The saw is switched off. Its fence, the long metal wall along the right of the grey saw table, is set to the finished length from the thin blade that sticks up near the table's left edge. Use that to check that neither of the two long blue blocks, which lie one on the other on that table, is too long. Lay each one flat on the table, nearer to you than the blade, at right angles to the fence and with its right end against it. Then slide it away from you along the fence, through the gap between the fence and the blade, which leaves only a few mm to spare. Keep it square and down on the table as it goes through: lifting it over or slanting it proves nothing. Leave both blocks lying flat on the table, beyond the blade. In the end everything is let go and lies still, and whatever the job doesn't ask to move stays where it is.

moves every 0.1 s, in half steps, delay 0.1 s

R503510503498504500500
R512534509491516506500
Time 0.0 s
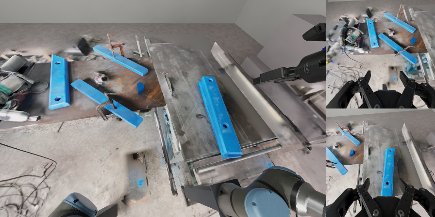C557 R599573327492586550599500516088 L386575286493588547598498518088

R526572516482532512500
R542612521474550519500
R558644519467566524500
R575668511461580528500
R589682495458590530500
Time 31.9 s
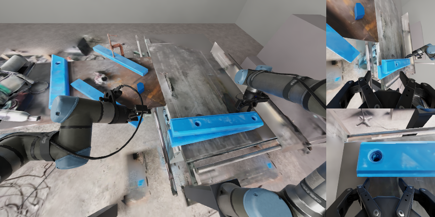C557 R660670352506590458401500486088 L492630318566566535569428506088

R502498489 L518506506499500496500
R502498491502502500500 L517506504
R502498491 L518506506501502496500
R502500489 L517506504
R503500487500504500500 L518506506501502496500
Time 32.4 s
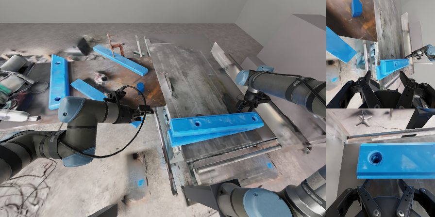C557 R660670350506591458401500487088 L495632319568565535568426506088

R505500485 L518506506
R505498485 L518506506499502496500
R503498485500504500500 L518506506
R503498485 L517506504499502496500
R503500485 L520506506
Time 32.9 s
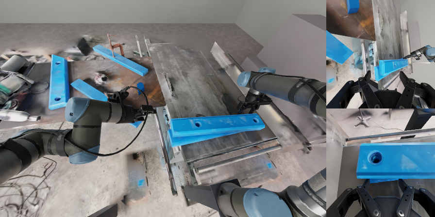C557 R661670347505591458401500489088 L499633320570563534566425506088

R503500485500504500500 L517508504501500496500
R503500485 L520508506501502496500
R501488496 L517508504
R500478508 L522508505499502496500
R499474515 L518506506
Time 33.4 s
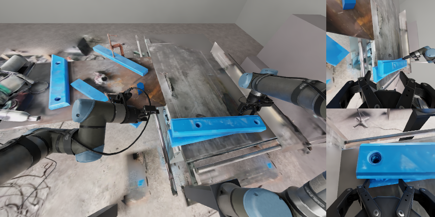C557 R661669344504591458400500491088 L502635321572561533564423505088

R499472513503502505500 L518508506499502496500
R498470509504502509500 L518506506499502496500
R500464508505502513500 L522508505
R501466504506502515500 L522508505501500496500
R504466501506504517500 L522508505501502496500
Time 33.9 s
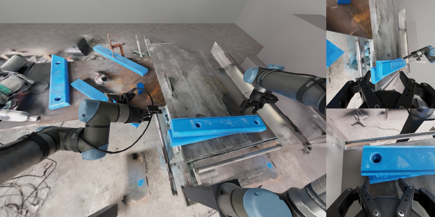C557 R661663346498591459400495492088 L506637323574560532561421505088

R504466499506504517500 L520508506
R505466497507504519500 L522508505499502496500
R506468492509504520500 L522508505499502496500
R510468489509504520500 L520510508501502494500
R509472488509506520500 L520508506
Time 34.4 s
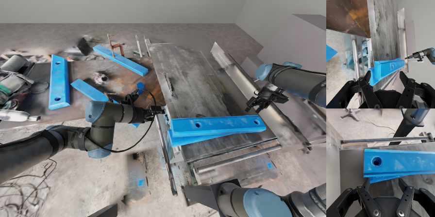C557 R662656345483592464402480495088 L511639324576557532559419505088

R511472485507506523500 L520510506501500496500
R510476483508506525500 L522508505499502496500
R512476481510504524500 L522510507
R511480479510504524500 L522508507499502496500
R513480476510504524500 L522508505
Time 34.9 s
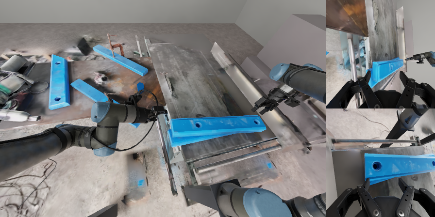C557 R665651341466589471407463497088 L515641325578555531556417505088

R513484476508506525500 L520508506501502496500
R515488476510506524500 L522508505501502496500
R515490476510506524500 L520508506501502494500
R514492474510504524500 L522508505
R512496473507504523500 L520508506499502496500
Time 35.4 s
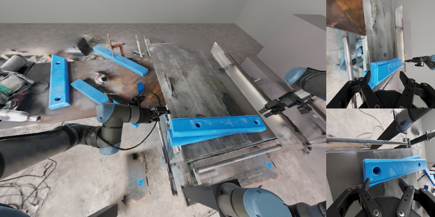C557 R668648335448583479416446498088 L519643326580552530553416504088

R512496474507504523500 L522510505
R512496474507506521500 L520510506499502496500
R513498476507504521500 L520508506
R511500479506504517500 L517506504501502496500
R510500483506502515500 L515506503
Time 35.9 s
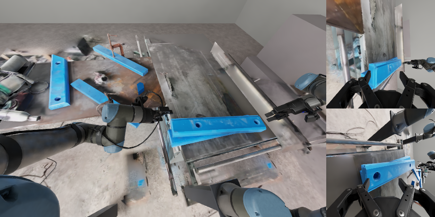C557 R671647329434574486426433497088 L523645328581550529551414504088

R508500484505504511500 L515506503501500496500
R507502486505502511500 L513504503
R507504486502502510500 L513504503
R505504486502502510500 L511504504500502498500
R505502488502502508500 L511504504
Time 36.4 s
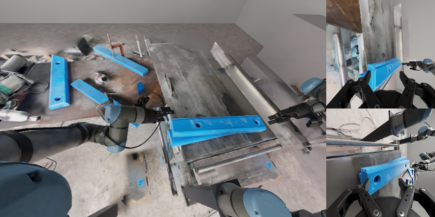C557 R672647325427568489432426496088 L525647328582548529549413504088

R504502491504502507500 L511504502
R504502493 L509502502
R505502495503500503500 L507504503
R503504493501500504500 L507502503500500498500
R503504493 L506502501
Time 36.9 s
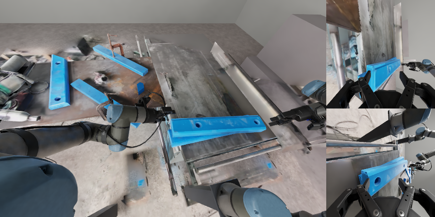C557 R673647323424565491436424496088 L527647329583548529549413504088

R503502495501502504500 L508502500
R503502495 L506502501
R503504495 L506502501
R503504495500500502500 L505502503
R503504495 L507502503501502498500
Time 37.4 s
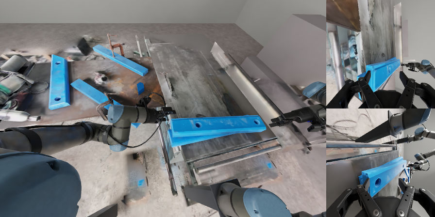C557 R674648321423563492437422496088 L528648329583547529548412505088

R501502496501500504500 L507502503
R501502498 L506500501
R501502498 L504500501
R503502497500502502500 L504502501
R503504495 L504502501
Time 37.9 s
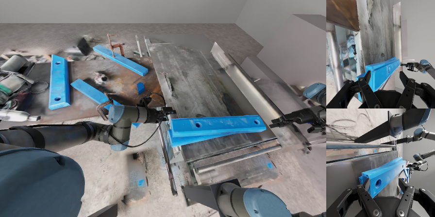C557 R674648320422562492439421495088 L528648329584546528547412504088

R501504496501500504500 L504502501
R501504496 L506502501
L506502501
hold
hold
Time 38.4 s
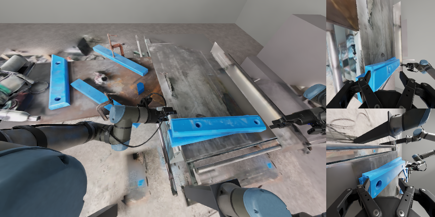C557 R674649319421560493440420495088 L529649329584546528547412504088

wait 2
R502512500 L500510502502494500500
R502524500 L501522504504490499500
R502534500 L503532503506486501500
R500534500 L504532501508486500500
R500522500 L502522500506490501500
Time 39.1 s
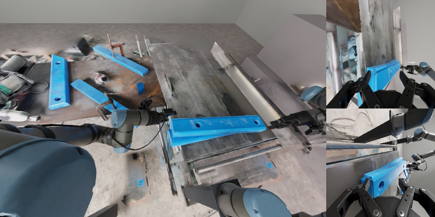C557 R675653319421560493440420495088 L530652330582545535547412504088

R500522500 L502522500504488501500
R498526500 L502524501504488501500
R498524499 L504522499504490501500
R496524499 L504522501504490501500
R496526501 L506524501506488501500
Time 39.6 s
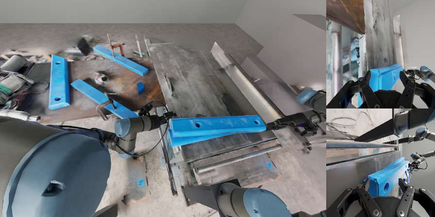C557 R675658319421560493440420495088 L530657331579544544547412504088

R496522501 L506522501504490499500
R494522501 L506522501504494499500
R492524500 L508520500502496500500
R488530501 L513526501
R486526501 L513522501
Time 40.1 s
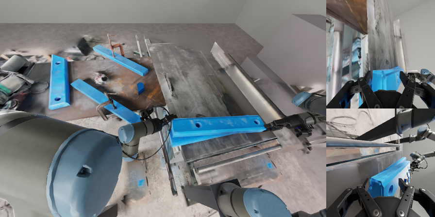C557 R674663320421560493440420495088 L532662331576542550547412504088

R482520500 L515520501
R482516500 L515516501
R482510500 L515512501
R484504502 L513508501
R485500499 L511506502
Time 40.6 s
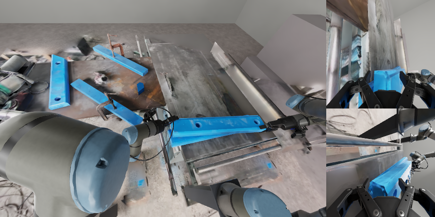C557 R670668320421560493440420495088 L535666331576542550547412504088

R487500499 L511504502
R490500500 L508504500
R492498502 L506502501
R496498501 L502502500500500500460
L500500502500500500460
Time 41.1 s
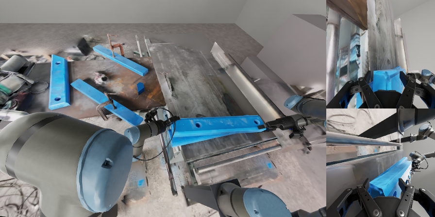C557 R668668320421560493440420495088 L537666331576542550546412504088

L500500500500500500460
L500500500500500500460
L500498500500500500460
L500498500500500500460
L500500500500500500460
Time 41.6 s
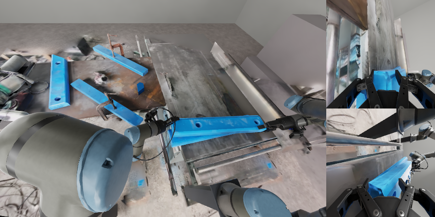C557 R668668319421560493440420495088 L537667332575542550547412504066

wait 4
R500494500 L500496500
R500488500 L500492500
R500480500 L500486500
R500476502 L500478500
R500470502 L500472500
R500468502 L500472500
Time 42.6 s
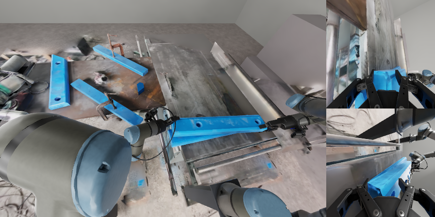C557 R668665319421560492440420495088 L537664331575542550547412504066

R500468502 L500472500
R500468502 L500474500
R500478502 L500482500
R500488502 L500490500
R500496502
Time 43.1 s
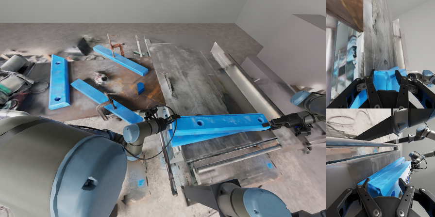C557 R668659319421560492440420495088 L537660331575542550547412504066

R500496502
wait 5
R496500511 L497500507
R493500522 L493500514500498500490
R489500531500498502500 L488500519
R487504532 L487502522500496500490
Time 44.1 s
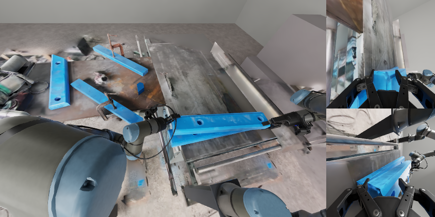C557 R668658322421561493440421495088 L536659332575542551547412504066

R487504532500496502500 L487504522
R487504532 L487504522
R487504532500496500500 L486502520498496500490
R491504521 L491504514
R491504523 L491504514
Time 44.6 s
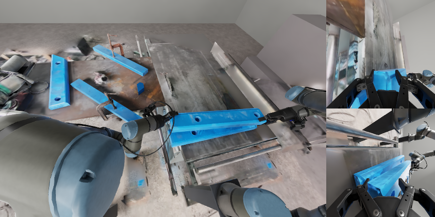C557 R665658329421560491440420492088 L534659337574542553547412505066

R489502523498498500500 L490500517
R487502532 L486502520500498500490
R487504530 L487502522
R487504530499498502500 L489504521500496500490
R487504532 L487504522
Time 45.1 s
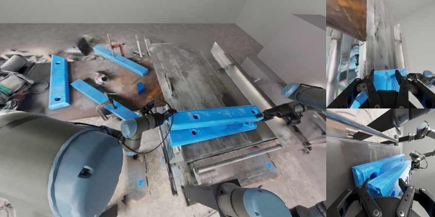C557 R663658335421561490440420492088 L532659340573542554547412506066

R487504532498496500500 L488504519
R489504521 L489502515500498500490
R489504521 L491504514
R489504523500498502500 L490504517500496500490
R487504532 L489504521
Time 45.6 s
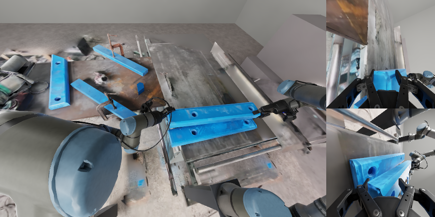C557 R661658341421561488440421491088 L530659344572542555547412507066

R487504532500496502500 L486504520
R487504530 L486504520498498499490
R487504530498496500500 L488504519498498499490
R487504530 L489504521500496500490
R489504523 L492502516
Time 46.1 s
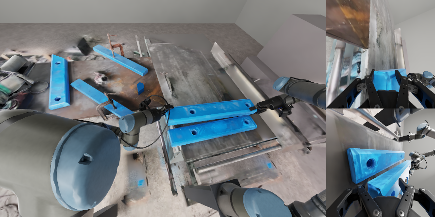C557 R659658348422561487441420489088 L527659348571542557546412508066

R489504521498498500500 L489504515
R488502526 L490504517498498500490
R489504523 L491504514
R489504523499498502500 L491504514
R487506524 L490504517500498498490
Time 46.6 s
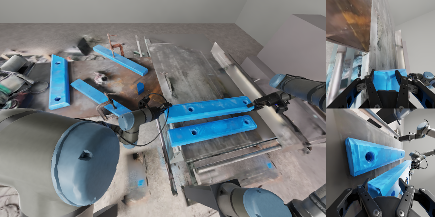C557 R657659353422561485440420489088 L525659351569543558547412509066

R487504524500496502500 L490504517
R489508523 L491506514500498498490
R490508527500496500500 L491504514500498500490
R491508523 L491504514
R491510521 L492508516
